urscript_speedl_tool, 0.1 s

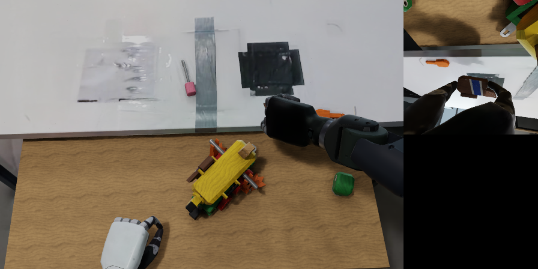R 174 817 409, 20 78 59, -98 15 14, 50, tips 0 95 172, 1 162 187, -13 98 116, -31 103 119, -51 105 116. L -82 915 208, 73 51 46, -4 -64 77, 0, tips 37 100 170, 37 123 179, 37 94 119, 53 96 115, 70 102 112. Camera 905, 0 91 42, 100 0 0

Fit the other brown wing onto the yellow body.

speedl(in_tool([0.080, -0.036, -0.070, -0.33, -0.03, -0.35]), a=5) # right
rq_move(252) # right
set_thumb([0.000, 0.000, 0.000]) # right
set_index([0.000, 0.000, 0.000]) # right
set_middle([0.000, 0.000, 0.000]) # right
set_ring([0.000, 0.000, 0.000]) # right
set_little([0.000, 0.000, 0.000]) # right
speedl(in_tool([0.000, 0.000, 0.000, 0.00, 0.00, 0.00]), a=5) # left
rq_move(255) # left
set_thumb([0.000, 0.000, 0.000]) # left
set_index([0.000, 0.000, 0.000]) # left
set_middle([0.000, 0.000, 0.000]) # left
set_ring([0.000, 0.000, 0.000]) # left
set_little([0.000, 0.000, 0.000]) # left
